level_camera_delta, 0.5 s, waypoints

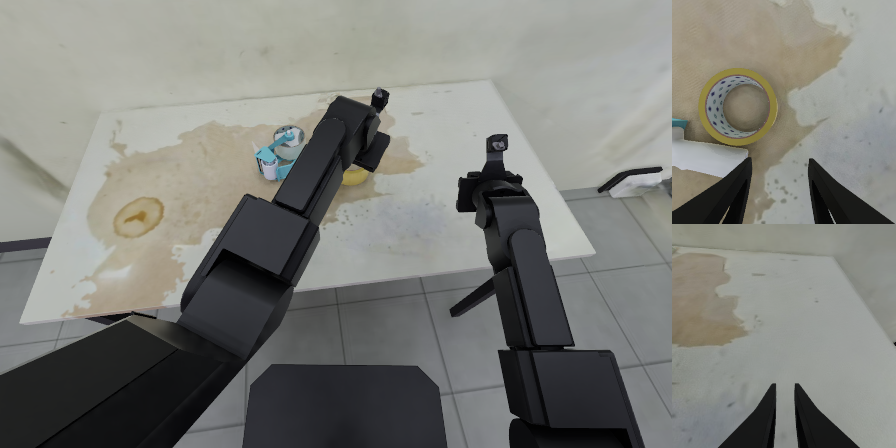R 279 481 382, 10 53 84, 99 -13 -4, 13. L 58 483 433, 20 92 35, 87 0 -49, 43. Base. Camera 604, 0 87 50, 100 0 0

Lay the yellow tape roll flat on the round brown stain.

R500500500500500500501 L500500500500500500499 B523491496
